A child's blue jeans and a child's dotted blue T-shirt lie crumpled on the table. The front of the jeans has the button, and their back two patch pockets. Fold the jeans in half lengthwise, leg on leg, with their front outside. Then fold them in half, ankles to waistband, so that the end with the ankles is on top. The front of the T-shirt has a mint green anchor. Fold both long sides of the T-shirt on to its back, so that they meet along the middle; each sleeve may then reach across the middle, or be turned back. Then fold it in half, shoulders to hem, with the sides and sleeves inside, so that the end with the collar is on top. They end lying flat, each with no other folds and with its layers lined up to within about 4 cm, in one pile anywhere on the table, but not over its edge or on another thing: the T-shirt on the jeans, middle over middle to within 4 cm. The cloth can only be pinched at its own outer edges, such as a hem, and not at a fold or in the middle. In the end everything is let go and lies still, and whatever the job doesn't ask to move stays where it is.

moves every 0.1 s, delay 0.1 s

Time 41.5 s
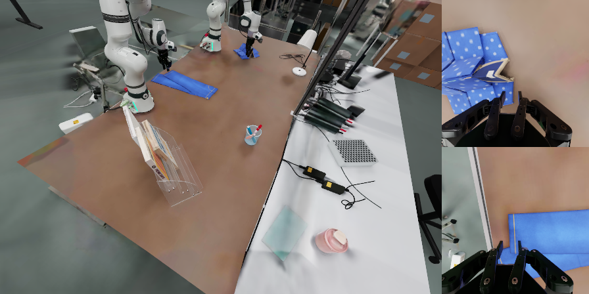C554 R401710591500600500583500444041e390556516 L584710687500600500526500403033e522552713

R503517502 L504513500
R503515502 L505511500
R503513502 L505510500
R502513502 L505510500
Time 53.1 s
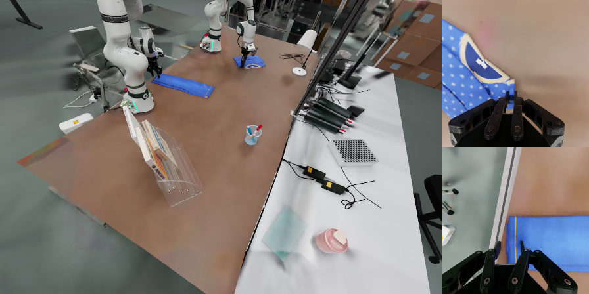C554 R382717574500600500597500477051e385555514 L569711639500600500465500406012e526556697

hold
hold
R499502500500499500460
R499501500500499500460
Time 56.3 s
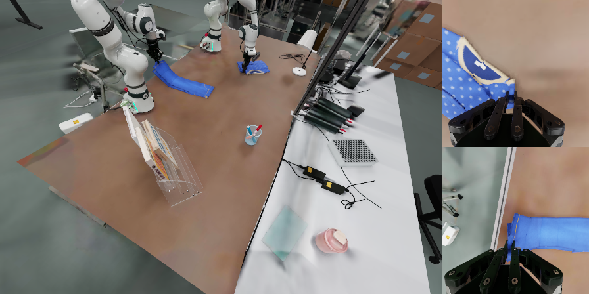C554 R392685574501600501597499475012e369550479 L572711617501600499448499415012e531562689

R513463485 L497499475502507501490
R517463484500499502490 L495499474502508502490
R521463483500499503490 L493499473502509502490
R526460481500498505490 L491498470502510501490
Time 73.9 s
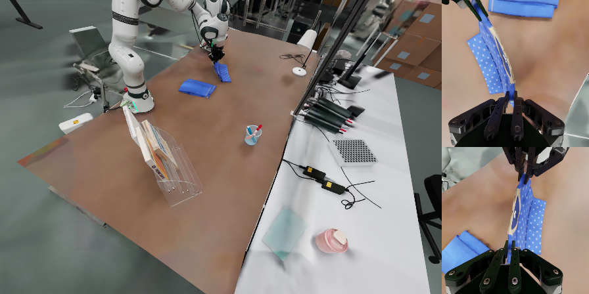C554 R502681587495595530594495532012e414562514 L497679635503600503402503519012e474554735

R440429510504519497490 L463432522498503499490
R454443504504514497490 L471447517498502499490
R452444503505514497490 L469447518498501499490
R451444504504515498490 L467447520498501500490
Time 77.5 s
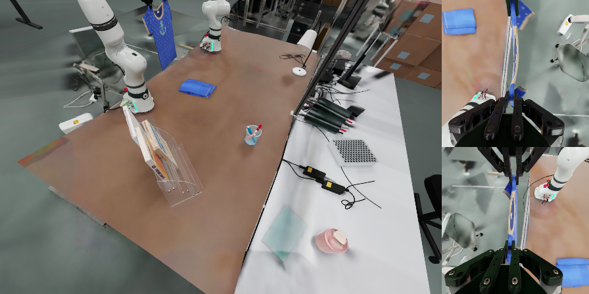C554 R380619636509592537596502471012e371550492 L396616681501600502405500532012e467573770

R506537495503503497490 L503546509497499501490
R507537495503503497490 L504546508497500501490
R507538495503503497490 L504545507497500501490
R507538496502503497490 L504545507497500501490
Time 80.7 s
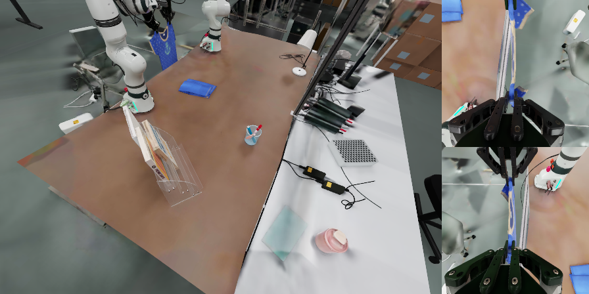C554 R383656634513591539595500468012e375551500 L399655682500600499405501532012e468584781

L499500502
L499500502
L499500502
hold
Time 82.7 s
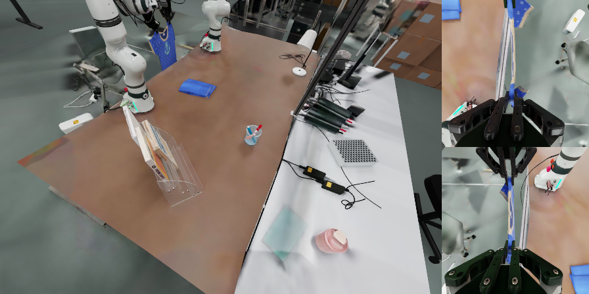C554 R383656634513591539595500468012e375551500 L399655683500600500405500531012e468583780

hold
hold
hold
hold
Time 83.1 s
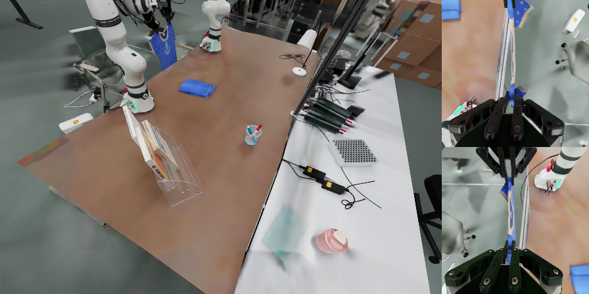C554 R383656634513591539595500468012e375551500 L399655683500600500405500531012e468583780

hold
hold
hold
hold
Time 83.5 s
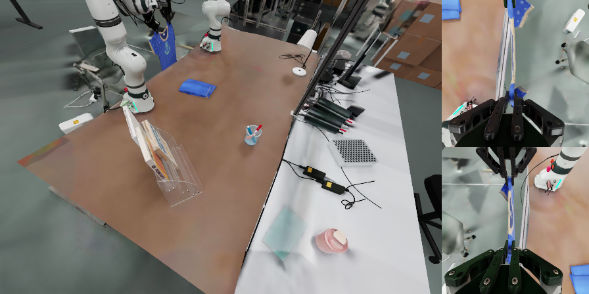C554 R383656634513591539595500468012e375551500 L399655683500600500405500531012e468583780

hold
hold
hold
hold
hold
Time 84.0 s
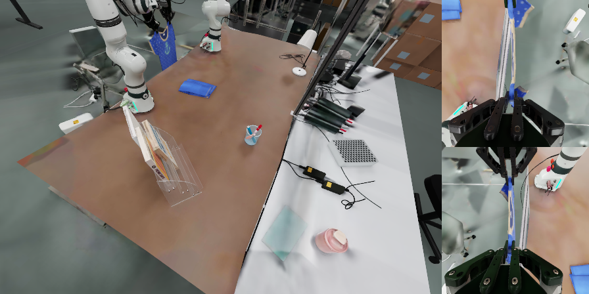C554 R383656634513591539595500468012e375551500 L399655683500600500405500531012e468583780

hold
hold
hold
hold
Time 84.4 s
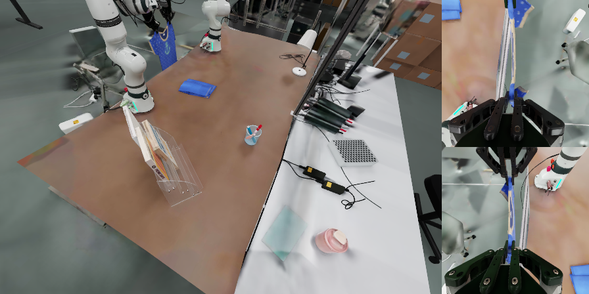C554 R383656634513591539595500468012e376551500 L399655683500600500405500531012e468583780

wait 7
R513506495 L513506496
R526511491 L525512492
R538517487 L538518488
R546521484 L545520485
R546522482 L547520483498502502490
R545521481 L547519484498502503490
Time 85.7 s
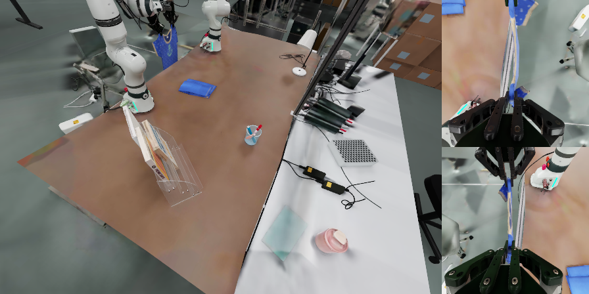C554 R394661632513591539594500467012e378551501 L410661679502600503404502529012e468583780

R544520481 L547518485497503503490
R543518481 L546518486497503503490
R544517481 L547517486497503503490
R545516480 L547516485496503503490
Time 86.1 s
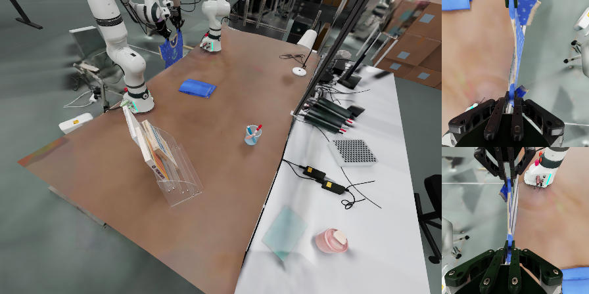C554 R406665628513591538594500467012e380551502 L421665675502600503404501530012e469584781

R545515480 L547515485496503502490
R545515480 L548514485496503502490e513501507
R545514480 L549514484497502502490e511500505
R545514481 L548513485497502502490
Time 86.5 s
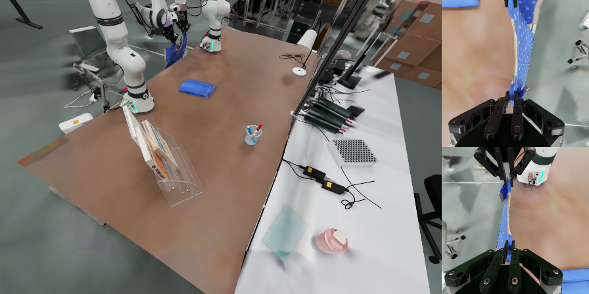C554 R419670624513591538594500467012e384551503 L434670671502600503404501530012e470584782

R546513481 L548513485497503502490
R546513480 L549513484497503502490
R546513480 L549512483497503502490
R546513480 L550512482498502502490
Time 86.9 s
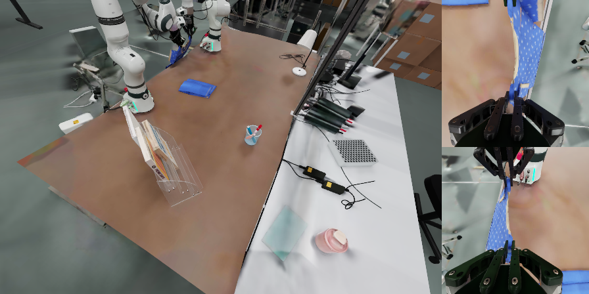C554 R434674618513591538594501467012e388552505 L449674667501600502405501530012e470583781

R547512481 L550512481498502502490
R546511482 L549512482498502501490
R547510484 L549512482498502502490
R548510485 L548512483499502502490
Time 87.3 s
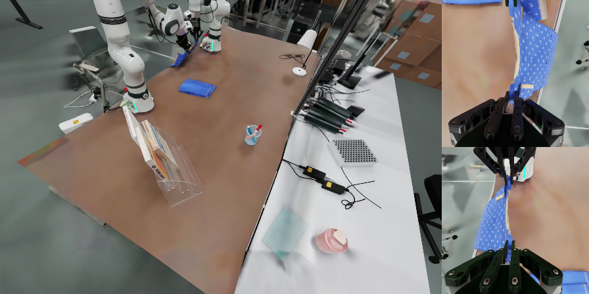C554 R445677614513592538594500467012e392553506 L461676662501600501405501530012e467582778

R547510486 L548513484499502502490
R548511486501498502490 L548513484500502504490e484480469
R548511485501498503490 L547514484501502505490e484475462
R547510485501497504490 L547514484501502505490
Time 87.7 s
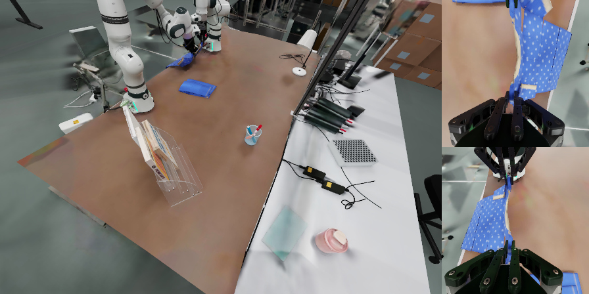C554 R461680609513591539594501467012e398554508 L477679657500600501405500530012e461577770

R546510485501497505490 L547514484501502506490
R545510485502497506490 L546514485502502507490
R544509486502496507490 L545514486502502507490
R544510486503496507490 L544515485502502508490
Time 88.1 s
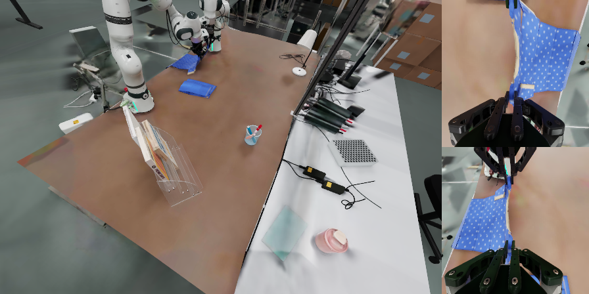C554 R473683604510591539595504468012e404557509 L489681653497600502405496530012e457571759

R545509487503496507490 L543514483502502508490
R544509488503497507490 L542513482502502508490
R544510488503497507490 L542514482502502508490
R544510489504497507490 L542514481501502509490
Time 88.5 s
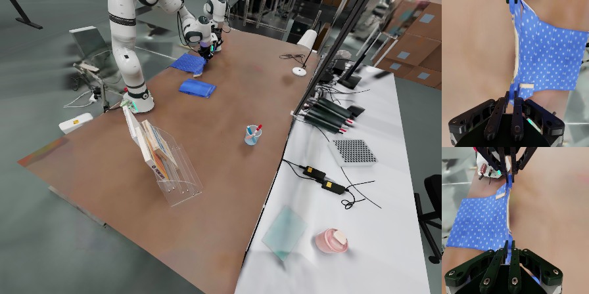C554 R488686599504591540595510469012e414560510 L505685649491600504405490530012e461561739

R543510489504496507490 L541515481501502509490
R544510489504497507490 L541515481501501509490
R545509489504498507490 L541515481501500508490
R544509490504499508490 L541515481501500508490
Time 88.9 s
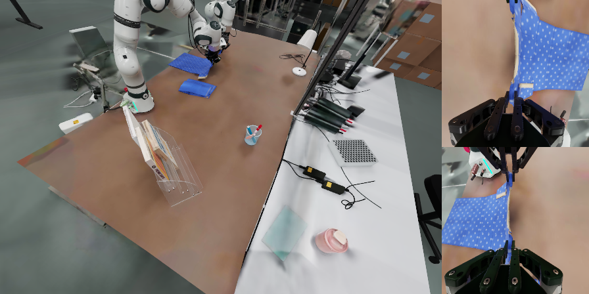C554 R502689594498591542594516469012e423565510 L518687645485599506406484529012e473553723

R544510490504499508490 L541516480501499508490
R545510489504500508490 L542517480501498508490
R545511489504500508490 L541517480501497508490
R546511488503500508490 L541518479502496508490
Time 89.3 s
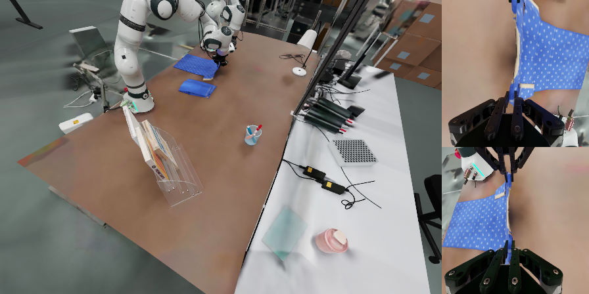C554 R513691591493590544592523467012e431571510 L530690641481598508406479527012e488550712

R546512488503499508490 L541518479502495508490
R546512488503499508490 L540518478502495507490
R546513488502500506490 L540519479501495506490
R547514488501501505490 L539520480501495504490
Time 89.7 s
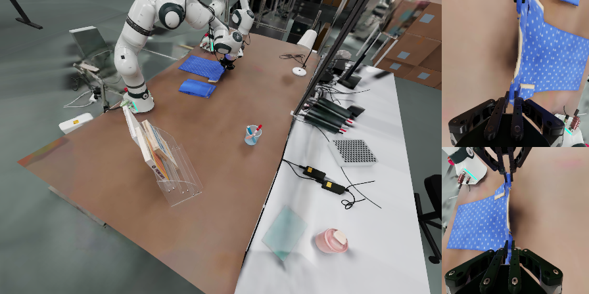C554 R528695586488588546589530466012e441581509 L545693636475596510406473522012e511551705

R546515489501502504490 L539521481501495503490
R546515489501503504490 L538521481501495502490
R545517489500503504490 L538523481501495502490
R544519489500503504490 L538525482501496501490
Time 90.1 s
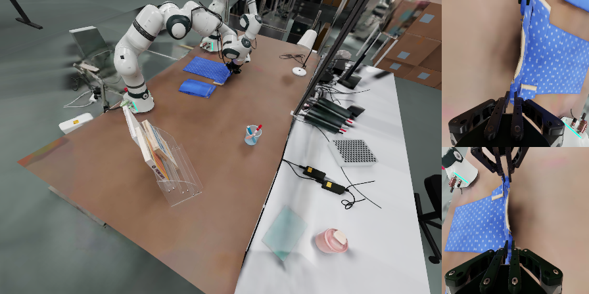C554 R541700581487588547587532463012e448592509 L558698632473596509406472517012e527556702

R539519491500502504490 L531524484501496501490
R533517493500502503490 L525522486501497501490
R524513495 L515517488
R517509497 L509513491
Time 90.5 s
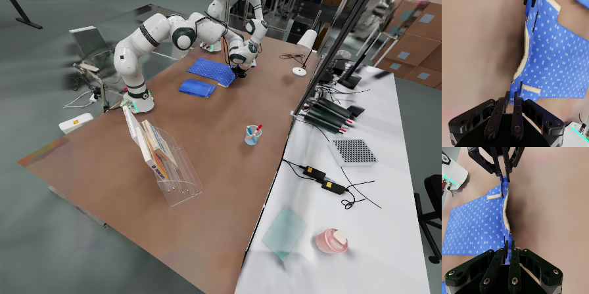C554 R550704579487587547585534461012e454602509 L568703628472596508405471514012e537560700

R510508497 L502511496
R504508497 L497511500
R501507496499499502519 L495510502503500500519
R499506496499499502519 L494510504503500500519
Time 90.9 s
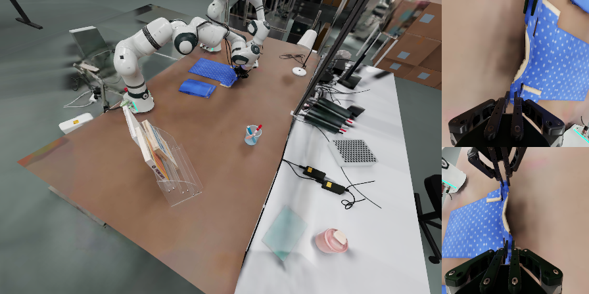C554 R553704579487587548585534460012e455608509 L571703626472596507405471513012e540562699

R498506495499499502519 L494509504502501500518
R497503496499499502510 L495505502501501500509
R499476494495499500506 L500476499499500497505
R501450492492499499505 L505449497498500494505
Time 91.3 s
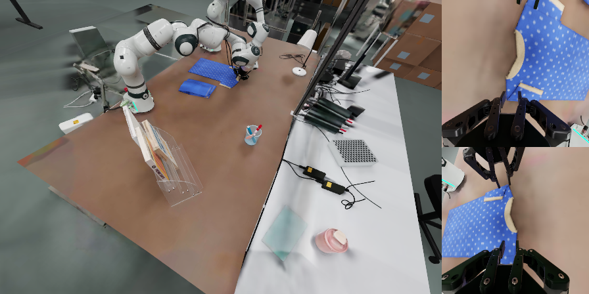C554 R553706578486587547585535460031e456609509 L569706627471595510405470513031e540563698

R500451493492499499500 L504450498498500494500
R497461496495499499500 L499457500499500496500
R494479497497500500500 L494472502
R492493496 L492485504
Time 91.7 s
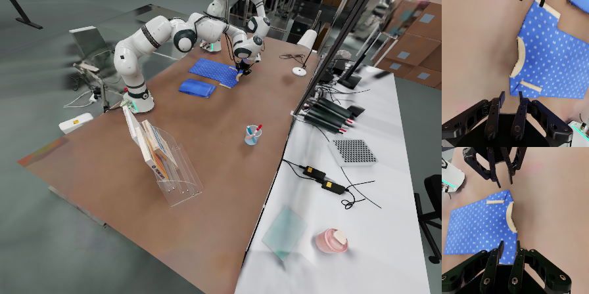C554 R556695578489590542586530459036e454605510 L572697625476597509404475513035e535560699

R491499495 L491491504
R491499495 L490492503
R492497496 L493492503
R494495498 L496492503
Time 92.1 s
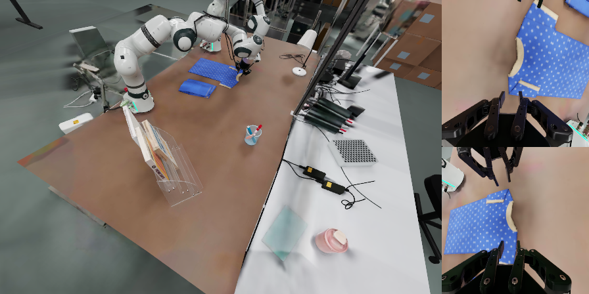C554 R555695577488591540585530458036e454604510 L571695626475597509404475512035e533559700

R495494499 L498494503
R497495500 L500497502
R498498501
hold
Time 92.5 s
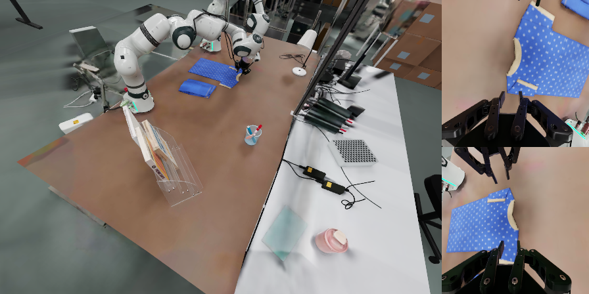C554 R554694576488591540586530458036e453602510 L570693626476597509404475513035e531557700

R501502501 L501502499
R502502501 L501502498
R502501501 L500502498
R502501502 L500502497
